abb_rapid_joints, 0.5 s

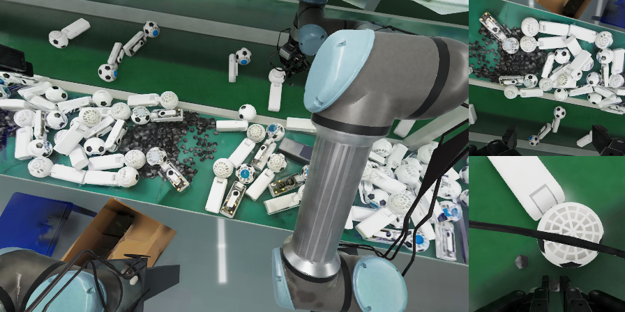R joints 82 -47 78 -121 -90 38, 735 -272 16, 0 1 -100, 72 69 0, 16. L joints 72 -126 111 -102 -82 -17, 373 361 434, 48 0 -88, -1 100 -1, 88. Camera 69 -2 760, 39 -5 -92, -5 -100 3
T_ROB_R: MoveAbsJ [82.0,-47.0,78.1,-120.9,-89.9,38.2], vmax, fine, tool0;
T_ROB_R: g_MoveTo 16.0;
T_ROB_L: MoveAbsJ [71.6,-126.2,110.8,-102.0,-81.7,-16.7], vmax, fine, tool0;
T_ROB_L: g_MoveTo 87.6;

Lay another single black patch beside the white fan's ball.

T_ROB_R: MoveAbsJ [82.0,-47.6,77.8,-120.1,-89.9,38.2], vmax, fine, tool0;
T_ROB_R: g_MoveTo 31.0;
